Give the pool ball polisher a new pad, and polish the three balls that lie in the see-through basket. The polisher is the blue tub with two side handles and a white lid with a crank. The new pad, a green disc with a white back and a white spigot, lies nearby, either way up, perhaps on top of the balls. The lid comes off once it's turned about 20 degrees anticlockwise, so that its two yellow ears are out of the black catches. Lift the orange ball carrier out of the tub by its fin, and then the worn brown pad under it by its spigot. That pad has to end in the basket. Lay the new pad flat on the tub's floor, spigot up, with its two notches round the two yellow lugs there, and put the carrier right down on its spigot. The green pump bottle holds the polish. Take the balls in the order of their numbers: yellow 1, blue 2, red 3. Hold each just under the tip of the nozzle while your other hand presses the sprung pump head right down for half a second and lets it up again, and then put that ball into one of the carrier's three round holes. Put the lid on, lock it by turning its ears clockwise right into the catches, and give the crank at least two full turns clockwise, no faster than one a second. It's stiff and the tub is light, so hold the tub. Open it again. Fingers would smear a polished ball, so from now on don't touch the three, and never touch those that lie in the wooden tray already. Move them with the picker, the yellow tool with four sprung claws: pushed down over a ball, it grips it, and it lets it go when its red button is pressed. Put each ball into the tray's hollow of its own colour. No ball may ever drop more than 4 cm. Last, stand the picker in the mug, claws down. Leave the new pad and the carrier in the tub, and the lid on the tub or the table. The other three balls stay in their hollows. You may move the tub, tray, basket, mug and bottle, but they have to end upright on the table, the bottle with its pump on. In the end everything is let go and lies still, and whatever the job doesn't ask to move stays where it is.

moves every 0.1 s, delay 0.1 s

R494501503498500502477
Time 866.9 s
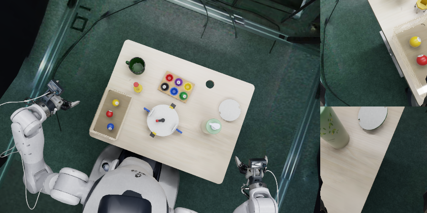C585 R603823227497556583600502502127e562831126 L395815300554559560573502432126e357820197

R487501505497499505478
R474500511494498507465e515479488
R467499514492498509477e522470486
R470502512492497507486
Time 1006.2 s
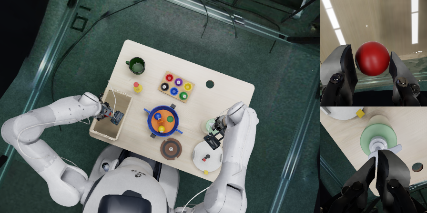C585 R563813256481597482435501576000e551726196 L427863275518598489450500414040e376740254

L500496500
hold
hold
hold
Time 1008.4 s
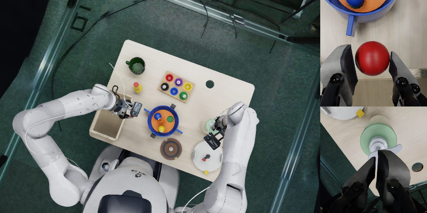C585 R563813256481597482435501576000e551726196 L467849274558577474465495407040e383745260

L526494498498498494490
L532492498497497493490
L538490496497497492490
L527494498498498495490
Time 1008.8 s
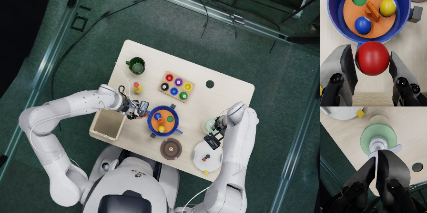C585 R563813256481597482435501576000e551726196 L479846273566570473468494405040e387747263

L526494497498499495490
L532492497498498493490
L538491496497497492490
L526495497498498495490
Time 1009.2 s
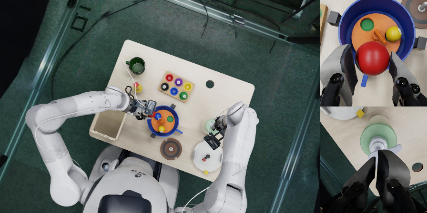C585 R563813256481597482435501576000e551726196 L491843273573564474471494404040e392749265

L526494497499499495490
L532492497498498493490e522501504
L538490495498497492490e527501505
L524496496499498495490
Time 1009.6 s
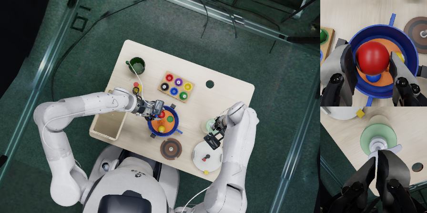C585 R563813256481597482435501576000e551726196 L503839272579556475474494404040e399750267

L525496495499499495490
L532494496498498493490
L539491493498498492490e528503502
L526494495499498494490e525497500
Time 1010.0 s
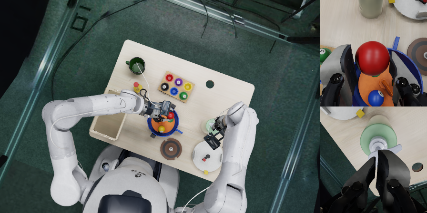C585 R563813256481597482435501576000e551726196 L512837271583550477476494403040e405752268

L525496495500499495490
L530495496500497494490
L538493492500498492490
L526495493500499494490e525502498
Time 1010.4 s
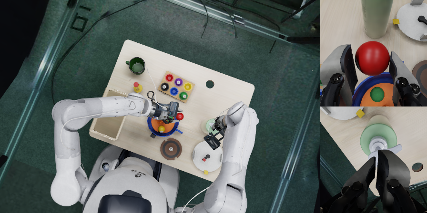C585 R563813256481597482435501576000e551726196 L526835269589541480480496402040e415753268

L523496494500499494490e526499496
L523498495502499495490
L523498494501499495490
L519498494500499496490
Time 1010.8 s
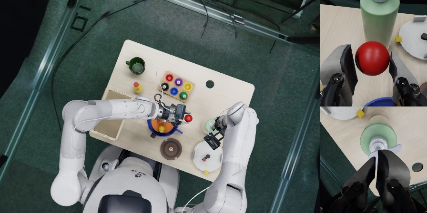C585 R563813256481597482435501576000e551726196 L536833267592534482482498402040e424754267

L516498496500499496490e520498494
L512498496500499497490e521494493
L508501497502500499490
L507499499501500498490
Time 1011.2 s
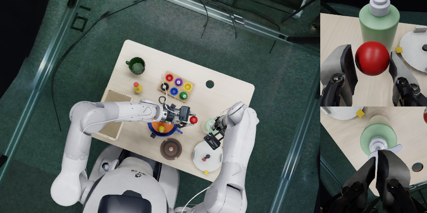C585 R563813256481597482435501576000e551726196 L541832265594530484483499401040e430755266

L507498498
L507499497500500498490e516495493
L507499497e518494492
L505501498502501499490
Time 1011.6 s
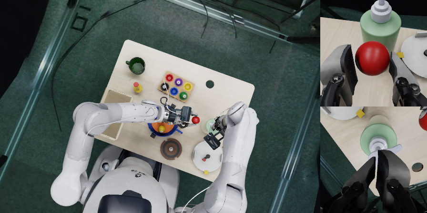C585 R563813256481597482435501576000e551726196 L544832265595527484484499401040e434755265

L505500500
L504500499
L502501498e510496495
L502500498e509496495
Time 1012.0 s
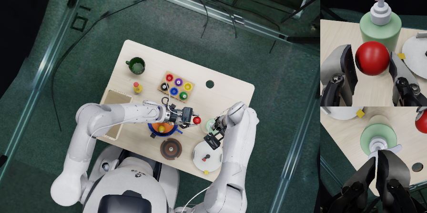C585 R563813256481597482435501576000e551726196 L545832265595526484484501401040e436754264

hold
hold
hold
R500501500 L503500499
L506500499
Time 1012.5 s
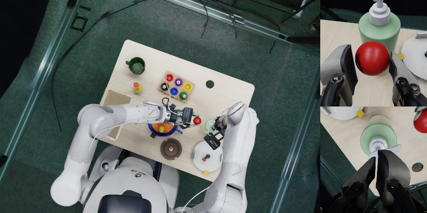C585 R563813256481597482435501576000e551726196 L546832264595526484484500401040e439753262

R500503500 L512501497
R500504500 L516501494e517502492
R499505500 L517501493e518501491
R499506500 L515501494
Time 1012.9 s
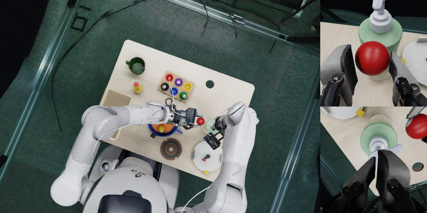C585 R564814256481597483435501576000e551726196 L550832263595526484484500401040e442754261

R499506499 L513500497
R498506499 L513501496
R498508500 L510501496
R498510500 L507500497
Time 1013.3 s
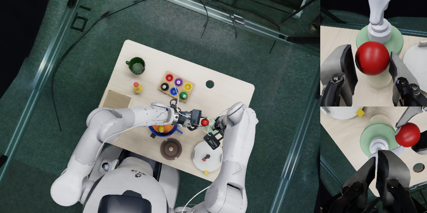C585 R564816256481597483435501576000e552727197 L555832262595526484484501401040e446755259

R498512500 L503500498
R498513500 L501501498e506498496
R498511499 L501501498e506498496
R497511499
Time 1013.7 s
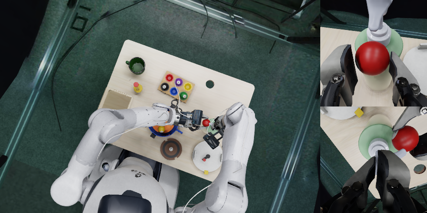C585 R564819256481597483436501577000e552728197 L556832262595526484484500401040e447755258

R497510498
R498510498
R498509499
R498509499
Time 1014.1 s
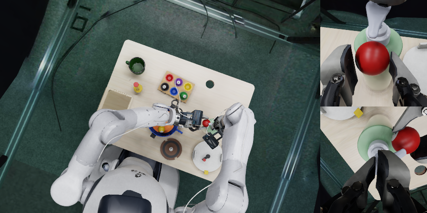C585 R564822256481597483436501577000e553729198 L556832262595526484484500401040e448755257

R498509499
R497507498
R497505498
R498505498
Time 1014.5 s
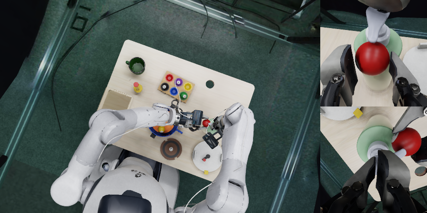C585 R564823256481597483436501577000e553729198 L557832262595526484483500401040e448755257

R498505498
R498505498
R498505499
R498505498
R498505498
R498505498
R498505498
R498505498
R498505498
R498505498
R498505498
R498502499
R498499499
R498492499 L499500500
R499485499
R500481500 L493500501
R501480500 L488501503
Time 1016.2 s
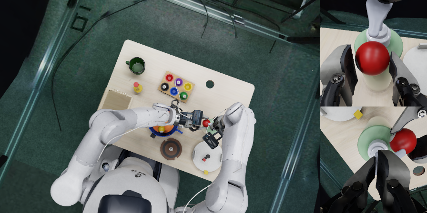C585 R563819256481597482435501576000e552728197 L556832261595526484483500401040e448754258

R501484500 L479501506500499501490
R502488501 L474501507501499502490
R502495500 L468504507502498506490
R502498500 L464507507502497509490
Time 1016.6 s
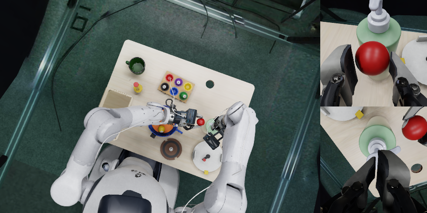C585 R563814256481596482435501576000e551726196 L548832263595528485484501401040e444751259

L469506505501498509490
L469508504501498510490
L467512504501497512490
L464514504502496513490
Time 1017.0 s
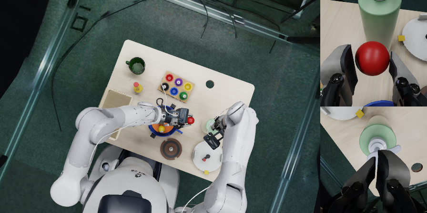C585 R563814256481597482435501576000e551726196 L535836265591541489487501401040e439743258

L476509503501498508490
L477511502501498509490
L472517503501497512490
L468520503501497513490e492491499
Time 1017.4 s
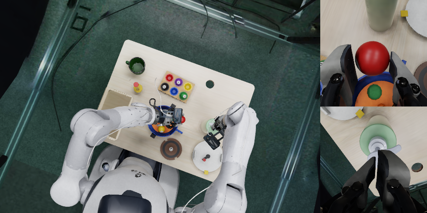C585 R563813256481597482435501576000e551726196 L525841266584554493491501400040e437738256

L468522503501497514490e493494499
L472521502500497513490
L477517501500497511490
L485512500500498508490
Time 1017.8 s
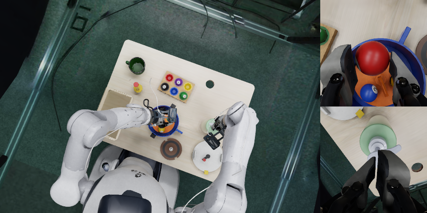C585 R563813256481597482435501576000e551726196 L513849268573568497495501400040e436735255

L488511500501499507490
L489511501501499507490
L489511500500498507490
L491508500500498506490
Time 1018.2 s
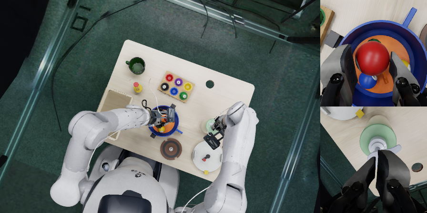C585 R563813256481597482435501576000e551726196 L509853268566575499498501400040e437734254

L493507500500499505490
L494506500500500504490
L496504500500500503490
L496504500500499504490
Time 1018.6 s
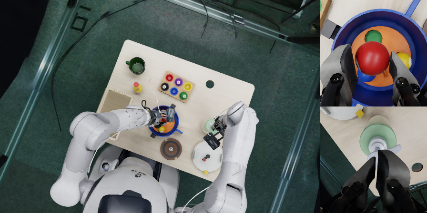C585 R563813256481597482435501576000e551726196 L506856268561579500499501400040e438734253

L497505500500499504490
L497505500500500504490e499502501
L498504500500500503490e499502502
L499502499
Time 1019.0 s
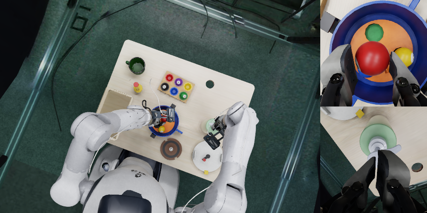C585 R563813256481597482435501576000e551726196 L505857269557582501500501400040e439734253

L500502499
L500502498
L500501498
L499501498
L499501498
L499501498
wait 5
L504503500
L507506500
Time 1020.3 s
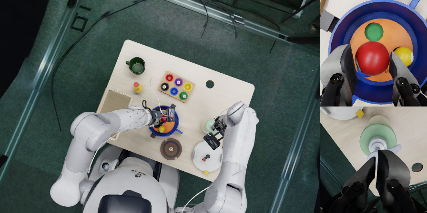C585 R563813256481597482435501576000e551726196 L505858268556583501500501400040e439734253

L514511500
L519515499
L518521499
L515524499
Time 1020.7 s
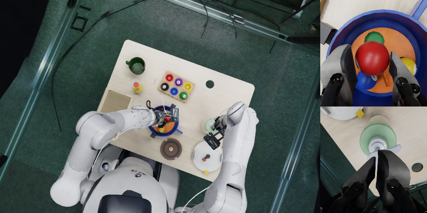C585 R563813256481597482435501576000e551726196 L509861269556583501500501400040e442738254

L508526499e503526511
L503526500e500525511
L501521499
L501517499
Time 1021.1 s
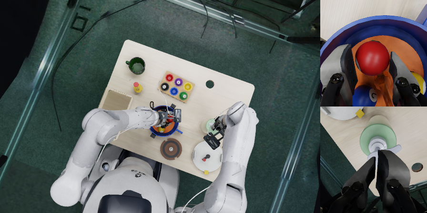C585 R563813256481597482435501576000e551726196 L513872268556583501500501400040e444748258

L500511500
L499508500
L500503501500500500514
L500502500500500500510
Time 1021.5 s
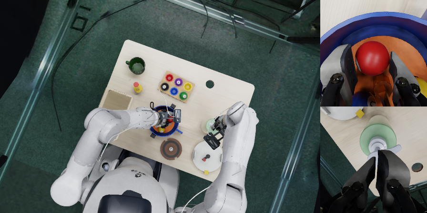C585 R563813256481597482435501576000e551726196 L513875268556583501500501400041e445752258

L500501501500500500509
hold
hold
hold
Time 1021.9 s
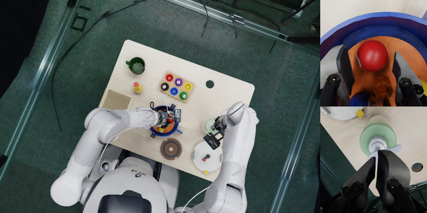C585 R563813256481597482435501576000e551726196 L513876268556583500500500400049e445751258

L500497500
L500493500
L500482500
L501473500
L502466501
L501463501
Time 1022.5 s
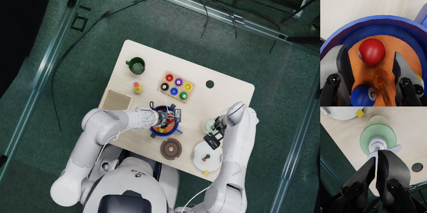C585 R563813256481597482435501576000e551726196 L513869268556583500500500400049e443746257

L501470501e485479498
L501479501e487487500
L501490500
L502495500
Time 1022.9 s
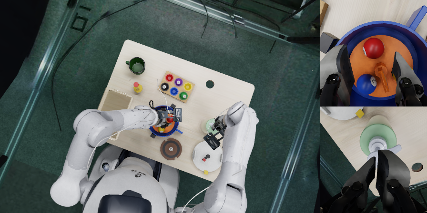C585 R563813256481597482435501576000e551726196 L513859268556583501500500400049e439739256

hold
hold
hold
hold
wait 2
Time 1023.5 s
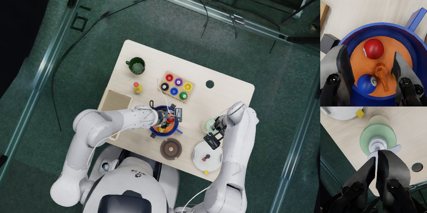C585 R563813256481597482435501576000e551726196 L513858268556583500500501400049e439738256

hold
L500495494500501500492
L500489488501502500492
L501484477501504500488
L502482470501506500492
L502484470501506500495
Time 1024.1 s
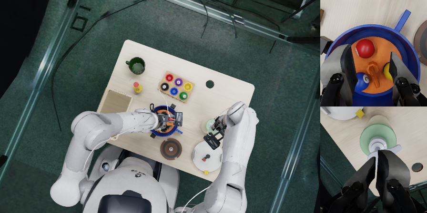C585 R563813256481597482435501576000e551726196 L513854262556583499496501400039e439734253

L502491468501506500500
L501496464501506501500e501494495
L501498461501506502500e503496495
L501504461500507502500
